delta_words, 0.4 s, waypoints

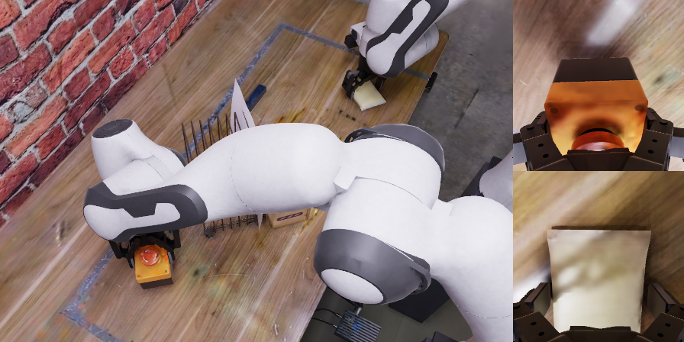R 306 986 900, 0 100 0, 92 0 40, 85. L -218 917 365, 7 94 -34, 98 0 19, 65. Camera 996, 0 84 54, 100 0 0

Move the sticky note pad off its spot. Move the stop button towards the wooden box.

R left 5 up 47 near 13 tipaway 0 close 37 L down 2 away 1 tipaway 0 close 40
